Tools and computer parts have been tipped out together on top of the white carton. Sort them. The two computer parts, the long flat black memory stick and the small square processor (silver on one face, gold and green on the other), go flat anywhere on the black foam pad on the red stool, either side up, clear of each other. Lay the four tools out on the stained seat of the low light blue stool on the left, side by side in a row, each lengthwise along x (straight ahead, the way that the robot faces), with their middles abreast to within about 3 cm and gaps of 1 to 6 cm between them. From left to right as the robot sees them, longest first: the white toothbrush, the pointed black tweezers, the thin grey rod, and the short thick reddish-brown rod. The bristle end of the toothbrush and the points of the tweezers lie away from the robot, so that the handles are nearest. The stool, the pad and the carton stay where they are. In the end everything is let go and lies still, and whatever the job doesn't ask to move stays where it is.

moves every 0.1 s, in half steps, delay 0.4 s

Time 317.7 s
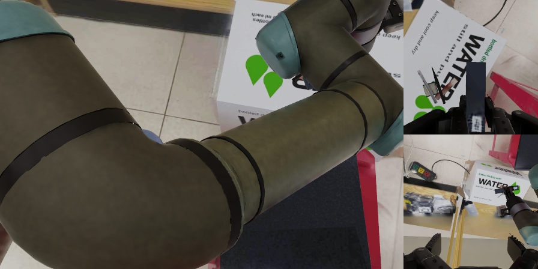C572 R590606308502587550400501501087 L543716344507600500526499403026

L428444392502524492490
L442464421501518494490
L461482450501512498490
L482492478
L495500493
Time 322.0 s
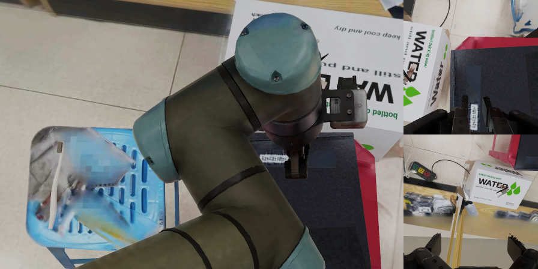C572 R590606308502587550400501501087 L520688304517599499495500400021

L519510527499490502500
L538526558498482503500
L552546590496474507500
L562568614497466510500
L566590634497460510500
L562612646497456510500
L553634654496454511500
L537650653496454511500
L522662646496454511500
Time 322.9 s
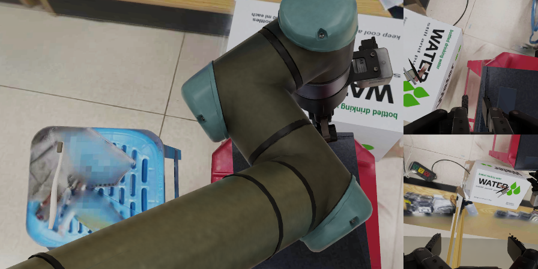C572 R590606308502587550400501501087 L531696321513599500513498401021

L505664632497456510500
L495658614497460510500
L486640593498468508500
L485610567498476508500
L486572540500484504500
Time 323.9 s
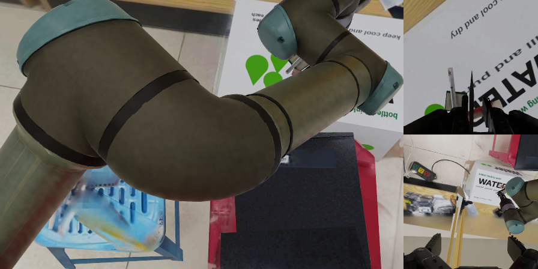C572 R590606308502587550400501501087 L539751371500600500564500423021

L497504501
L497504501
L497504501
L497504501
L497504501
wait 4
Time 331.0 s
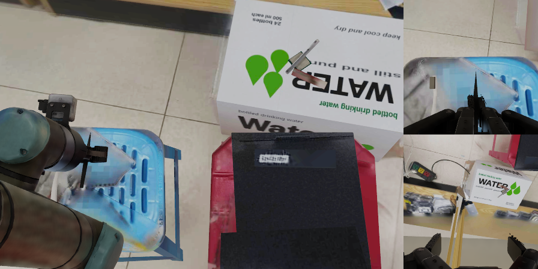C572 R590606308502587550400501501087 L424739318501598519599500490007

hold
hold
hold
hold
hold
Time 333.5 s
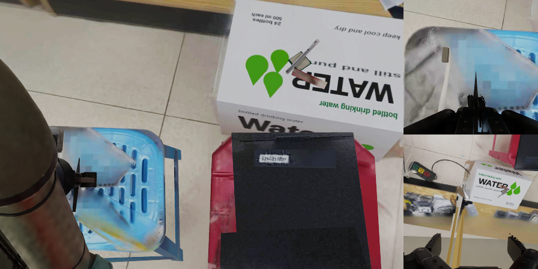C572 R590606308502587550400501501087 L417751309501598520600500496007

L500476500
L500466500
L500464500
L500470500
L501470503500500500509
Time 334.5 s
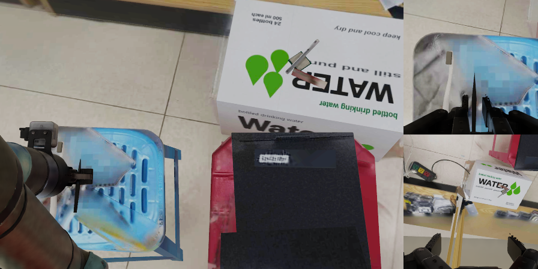C572 R590606308502587550400501501087 L417743309501598520600500496025

L500476500
L500488500
hold
hold
hold
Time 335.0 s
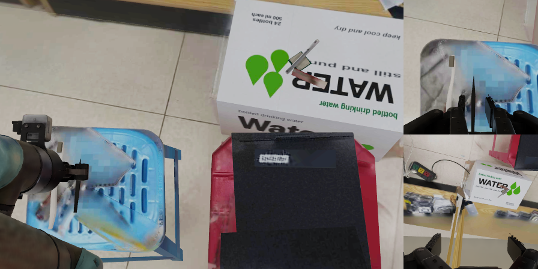C572 R590606308502587550400501501087 L417735309501598520600500496029

L504500505500498500500
L515504518501494498500
L532510537499488497500
L551518557498484496500
L570524572494480494500
L588528584494474494500
L604532592492470493500
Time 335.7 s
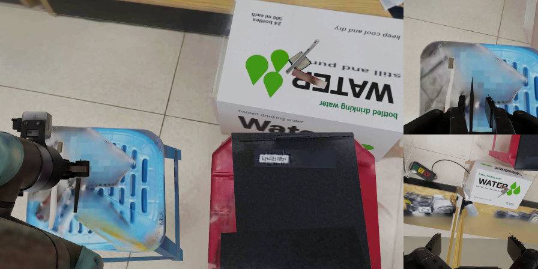C572 R590606308502587550400501501087 L418735311501598520600499499029

L621534599492466493500
L633534601492464493500
L648534600492460493500
L658532595491458495500
L667532586490458494500
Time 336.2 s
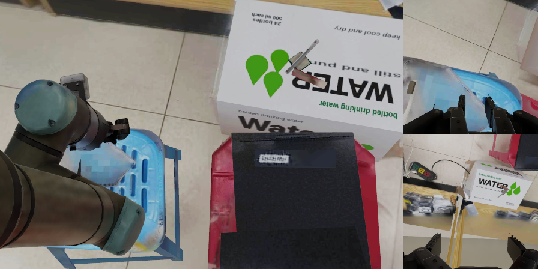C572 R590606308502587550400501501087 L436740329502599516598495517029

L672528577489458496500
L674526567490458497500
L673522555492458498500
L670520544492458498500
L663518533491460500500
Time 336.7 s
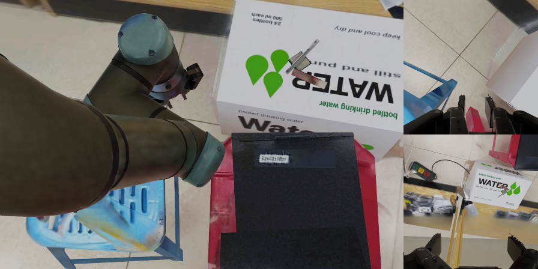C572 R590606308502587550400501501087 L470747351503599510588493548029

L653514523492462502500
L639512510492466502500
L624510504495470501500
L607510499495474501500
L585508496496480502500
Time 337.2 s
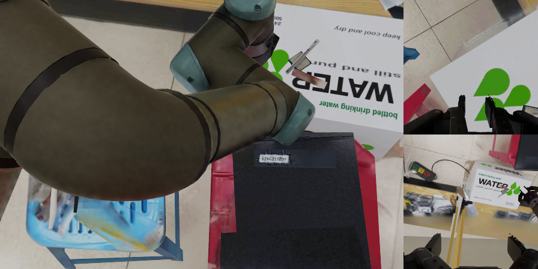C572 R590606308502587550400501501087 L508751363502600504568496574029

L563506494496484502500
L537506496497490501500
L516506496
L504506498
L499504497
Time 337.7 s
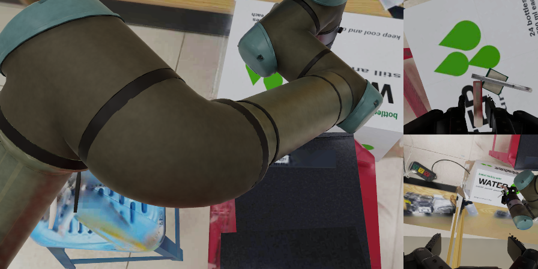C572 R590606308502587550400501501087 L533752364500600501551500586029

L499504497
L499504497
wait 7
L500512500
L500524500
L500530500
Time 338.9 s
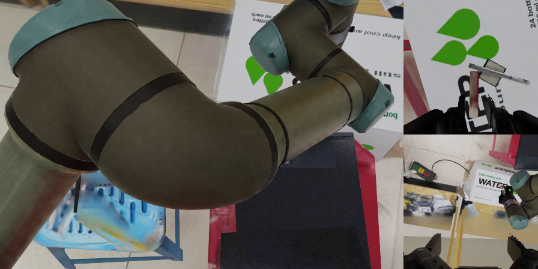C572 R590606308502587550400501501087 L537752363500600500548500588029

L502526501
L502522501
L502520501
L502516501
L502516501
L502508501
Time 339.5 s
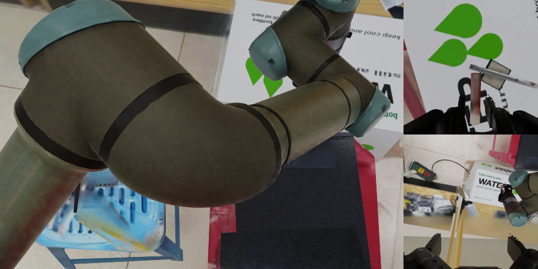C572 R590606308502587550400501501087 L536758363500600499548501588029

L502506501
L501502503
hold
hold
hold
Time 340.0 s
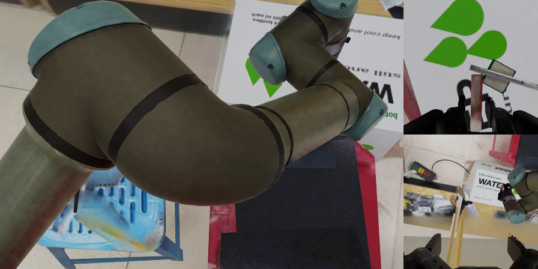C572 R590606308502587550400501501087 L536761363500600499548501588029

hold
L502498501500500500471
L500500500500500500471
L500500500500500500472
L500500500500500500485
L500488500500500500485
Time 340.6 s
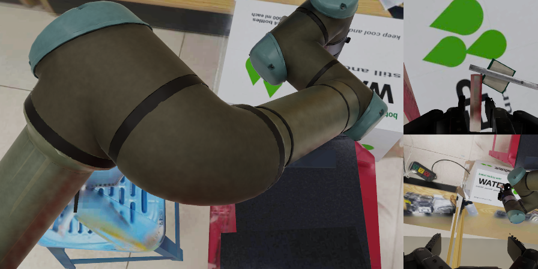C572 R590606308502587550400501501087 L537761363500600500548501588028

L498476499500500500485
L500464500
L502460501
L502472501
L500484500
L500494500
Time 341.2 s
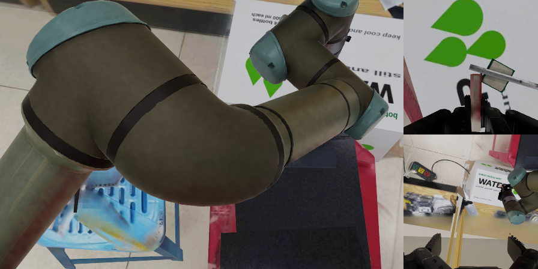C572 R590606308502587550400501501087 L536760363500600499548501588015

L500494500
L502494501
L502496501
hold
hold
hold
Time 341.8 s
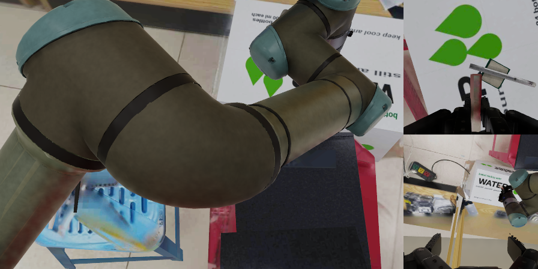C572 R590606308502587550400501501087 L537756363500600500548501588015

hold
L496496500500502500490
L479496497500506500490
L457496491500514500490
L430496485500522500490
L411492479500528500490
L391488470500534500490
L375486461502538501490
L360486450503542499490
L350484440501546498490
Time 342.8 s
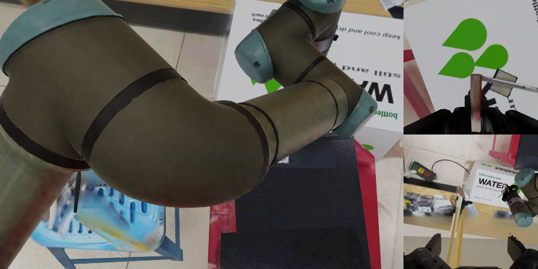C572 R590606308502587550400501501087 L528755361500600499556501583015

L343480429500548500490
L341478416500550500490
L339476406500550500490
L341476400500548500490
L350474396500548500490
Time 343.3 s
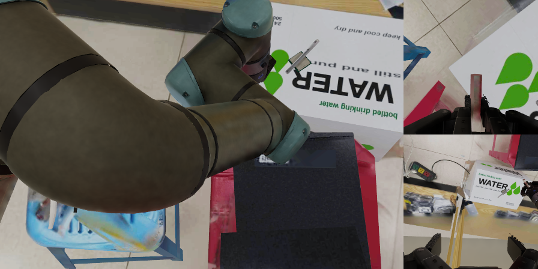C572 R590606308502587550400501501087 L499752350500600500579500561015

L358476394500544500490
L370476396500542500490
L386476401500538500490
L404478411500534500490
L421482425500526500490
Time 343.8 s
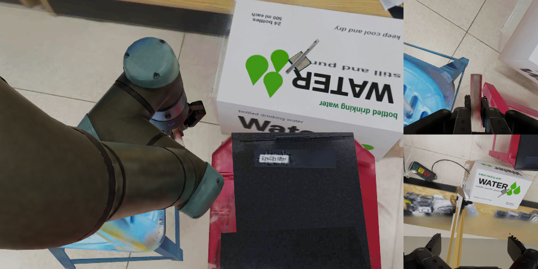C572 R590606308502587550400501501087 L464746329500600500596500527015

L440488443500520500490
L464492466500512500490
L484496484
L496500495
hold
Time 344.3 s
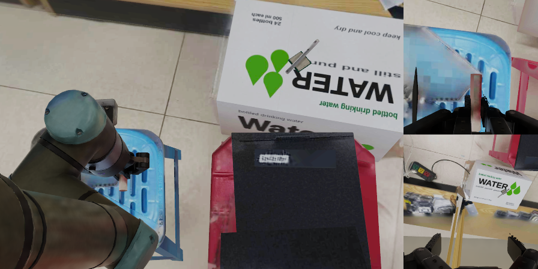C572 R590606308502587550400501501087 L441742309500600500600500501015

hold
hold
hold
hold
hold
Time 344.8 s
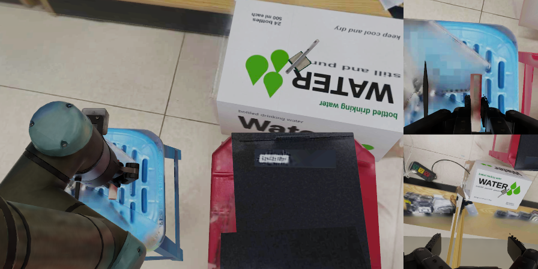C572 R590606308502587550400501501087 L438741305500600500600500497015

hold
L500512500
L500524500
L500534500
L499532502
L501532503
L501528503
L502522501
L500516500
L500510500
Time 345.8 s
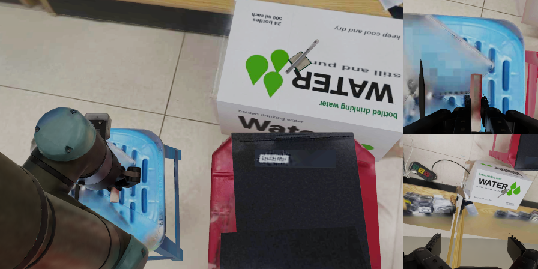C572 R590606308502587550400501501087 L437747305500600500600500497015

L502506501
L502502501500500500514
L501500503500500500513
L501500503500500500513
hold
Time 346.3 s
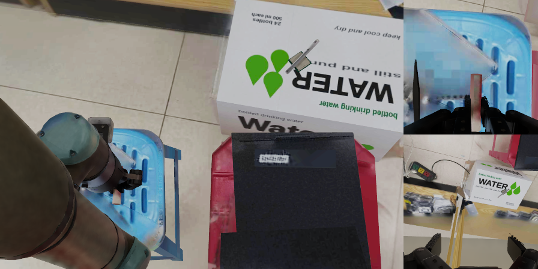C572 R590606308502587550400501501087 L437751305500600500600500497015

L502488501
L500476500
L502464501
L502464501
L501468503
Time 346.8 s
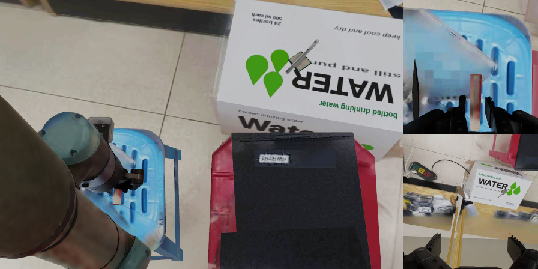C572 R590606308502587550400501501087 L437751305500600500600500497028

L502470501
L500468500
L500478500
L501488503
hold
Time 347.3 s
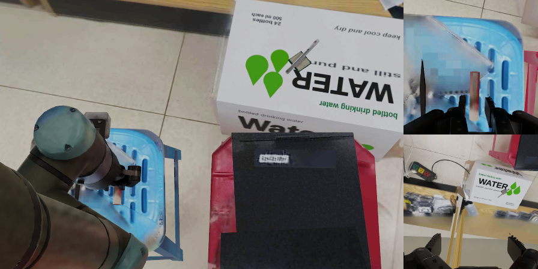C572 R590606308502587550400501501087 L437744305500600500600500497028

hold
hold
hold
L505500507
L518504522500504500500
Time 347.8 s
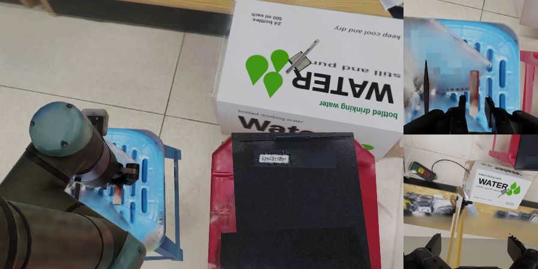C572 R590606308502587550400501501087 L437741305500600499600500497028

L539510545500508500500
L562516570500514500500
L582520590500518500500
L599524605500522500500
L615526616500524500500
L629526624500526500500
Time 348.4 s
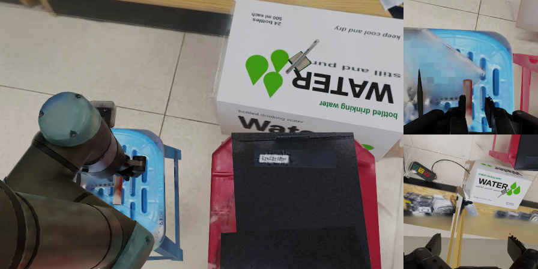C572 R590606308502587550400501501087 L442742311500600500600500494028

L641524629499528502500
L648524628499532502500
L654524625500532500500
L656522619500532500500
L655520607500532500500
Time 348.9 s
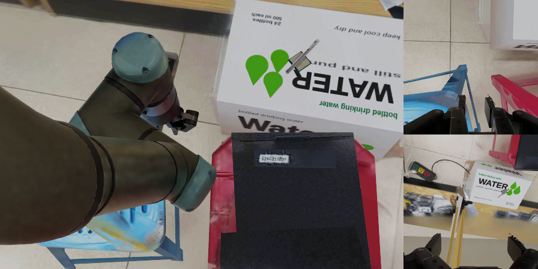C572 R590606308502587550400501501087 L466747336500600500597500477028

L651516595499532502500
L643514584500530500500
L634512572499528502500
L621510558500526500500
L608508545499524502500
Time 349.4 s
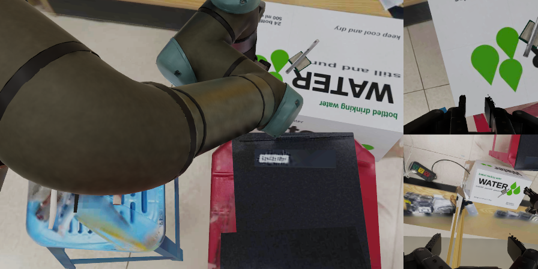C572 R590606308502587550400501501087 L501751364500600500588500453028

L590508535500520500500
L575506526499518502500
L553506516498514499500
L533504507498508499500
L513506501
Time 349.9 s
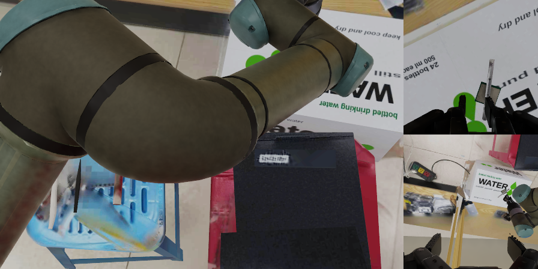C572 R590606308502587550400501501087 L529752379500600500577500436028

L504506498
L502506497
L502504497
L502504497
L502504497
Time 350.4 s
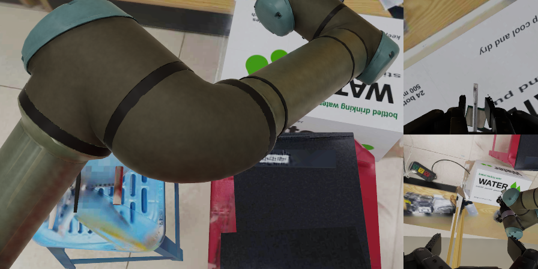C572 R590606308502587550400501501087 L538752382500600500572500431028

L502504497
L502504497
L501504498
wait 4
L500512500
L500524500
L500532500
L500530500
L500528500
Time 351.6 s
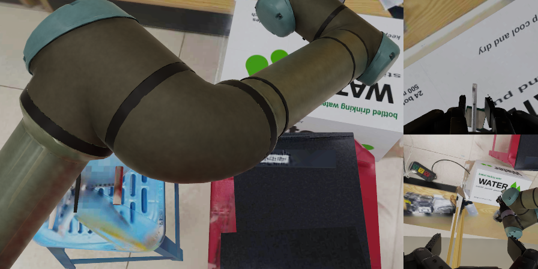C572 R590606308502587550400501501087 L538753382500600500572500431028

L502520501
L502516501
L502514501
L500512500
L500508500
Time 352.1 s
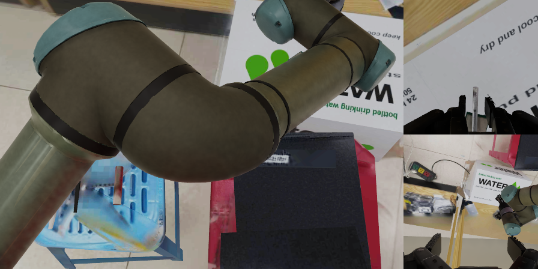C572 R590606308502587550400501501087 L538759382500600500572500431028

hold
hold
hold
hold
L500500500500500500472
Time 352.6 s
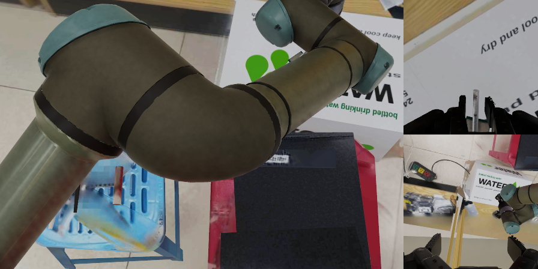C572 R590606308502587550400501501087 L538761382500600500572500431028

L500500500500500500472
L500500500500500500473
L500500500500500500490
L500488500500500500492
L500476500500500500492
L500466500500500500492
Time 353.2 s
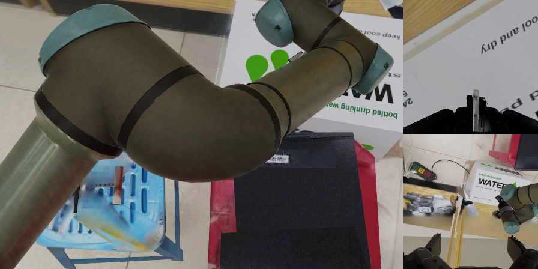C572 R590606308502587550400501501087 L538761382500600500572500431009

L502460501
L502460501
L502472501
L502484501
L500494500
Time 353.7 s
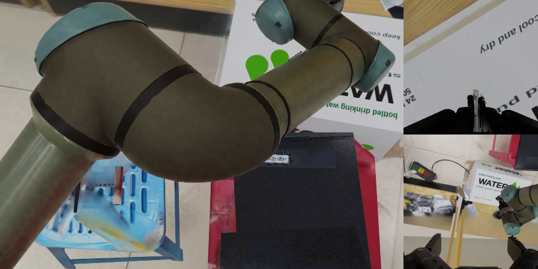C572 R590606308502587550400501501087 L538758382500600500572500431007

L500494500
L502496501
L501496503
L501496503
L502496501
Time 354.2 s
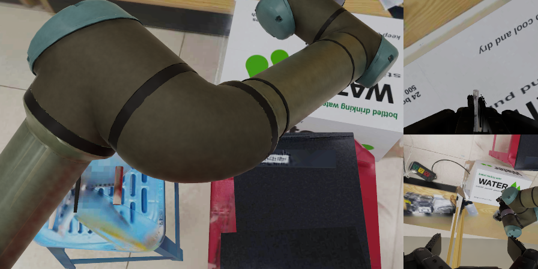C572 R590606308502587550400501501087 L538755382500600499572500431007

L502496501
L502496501
L501496503
L501496503
L501496503
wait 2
L496498500
L479498500502496501492
L454498497500492500492
L426498492500486500492
L404496487500482500492
L384494478500478500492
L366492469500476500492
L350490456500474500492
L339488443500472500492
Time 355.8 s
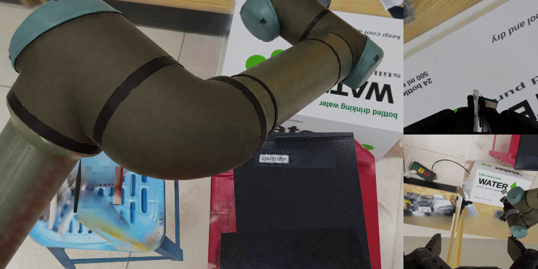C572 R590606308502587550400501501087 L529754381500600500576500435007

L331486429500470500492
L325484416500468500492
L324482400500468500492
L326480389500468500492
L334478380500470500492
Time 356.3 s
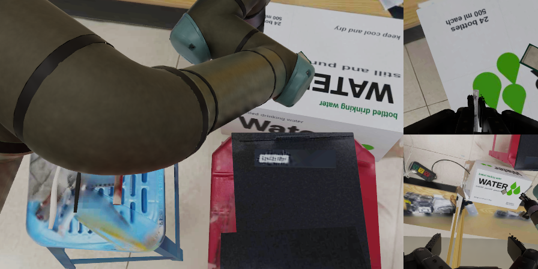C572 R590606308502587550400501501087 L498752371500600500587500451007

L343476376500470500492
L356476372500472500492
L371478376500474500492
L387480383500476500492
L404482394500480500492
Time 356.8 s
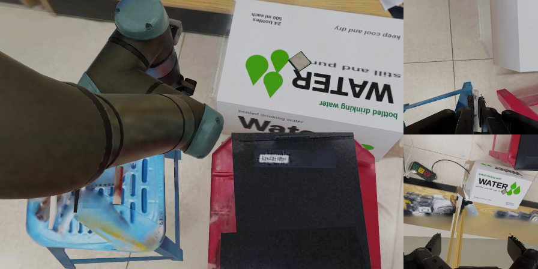C572 R590606308502587550400501501087 L459747348500600500596500473007

L424484411500482500492
L445488432500488500492
L466492458500492500492
L484498479
L497500494
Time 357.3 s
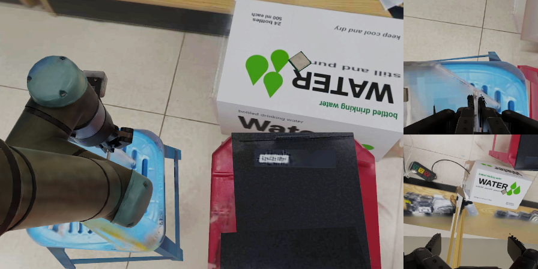C572 R590606308502587550400501501087 L433743322500600500600500491007

hold
hold
hold
L499514497
L498526499
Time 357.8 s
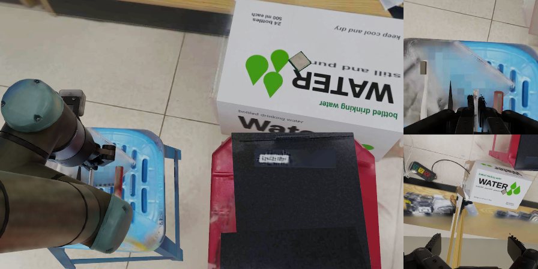C572 R590606308502587550400501501087 L427741314500600500600500496007

L498536499
L500534500
L498532499
L498530499
L500520500
L500514500
L500512500
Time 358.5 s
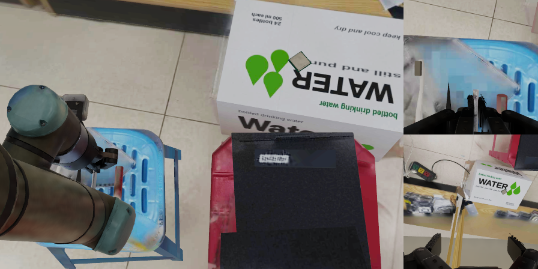C572 R590606308502587550400501501087 L427746314500600500600500496007

L500512500
L500508500
L500502500500500500514
L500502500500500500513
L498502499500500500513
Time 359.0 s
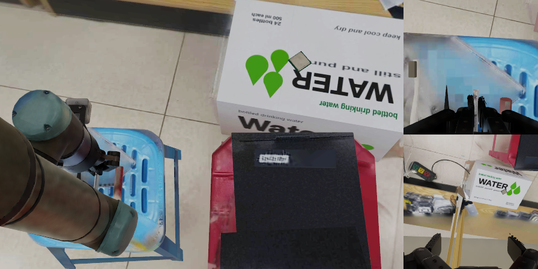C572 R590606308502587550400501501087 L427751314500600500600500496007

hold
L498490499
L498478499
L498466499
L500466500
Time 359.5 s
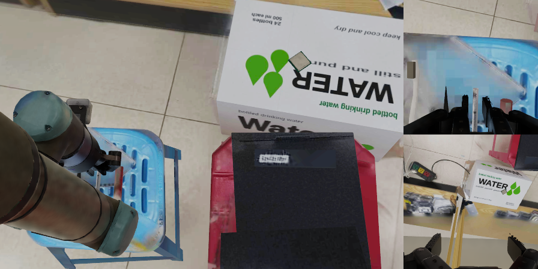C572 R590606308502587550400501501087 L427751314500600500600500496021

L500472500
L500478500500500500529
L498480499499500502529
L498486499500500500528
L500492500500500500515
